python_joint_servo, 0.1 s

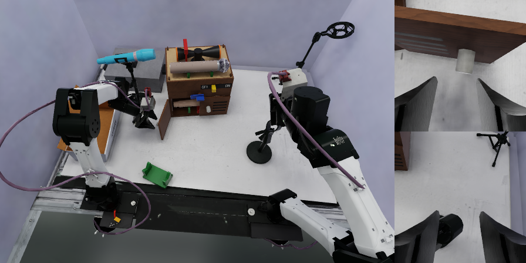R joints 25 47 63 -41 23 -7, 257 -263 322, 93 0 -37, 11 -96 26, 46. L joints 2 108 70 -52 58 92, 335 192 74, 2 -84 -54, -100 -1 -2, 44. Camera -188 -13 849, 53 2 -85, 7 -100 2
right.servo_j([0.439, 0.815, 1.103, -0.707, 0.408, -0.114])
right.gripper.move(0.046)
left.servo_j([0.037, 1.884, 1.216, -0.907, 1.009, 1.606])
left.gripper.move(0.044)

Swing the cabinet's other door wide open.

right.servo_j([0.554, 0.840, 0.987, -0.552, 0.542, -0.223])
right.gripper.move(0.045)
left.servo_j([0.081, 1.836, 1.262, -1.083, 1.057, 1.679])
